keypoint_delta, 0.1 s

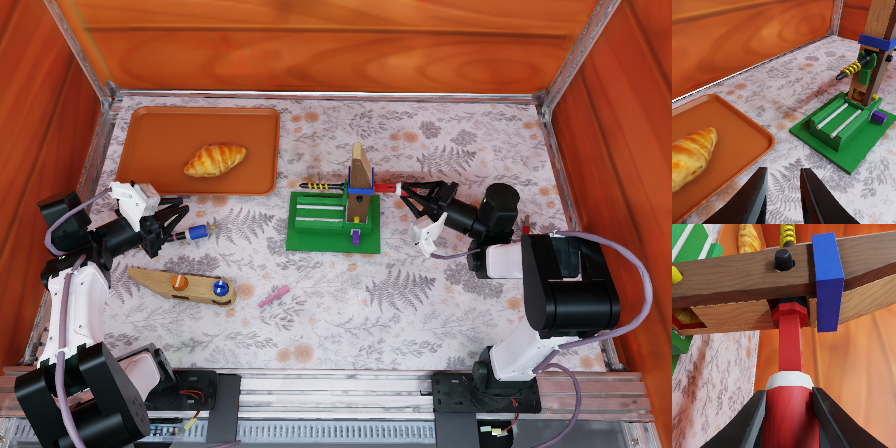R 164 798 507, -84 10 53, -2 -99 15, 26. L -263 745 434, 72 25 65, 67 0 -74, 16. Camera 957, 2 88 48, 100 -3 0

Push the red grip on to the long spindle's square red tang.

R497500500500474503501526495 L500500500497500503503500497
